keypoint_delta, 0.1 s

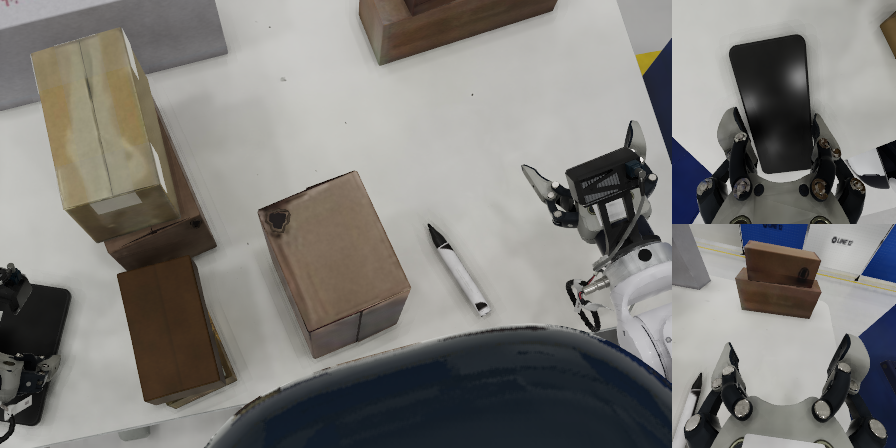R 269 894 353, -31 17 94, 93 -17 33, 116. L -375 1032 139, 12 92 38, 95 0 -30, 81. Camera 1045, 0 96 28, 100 0 0

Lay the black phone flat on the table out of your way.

L500503505487499508515498499
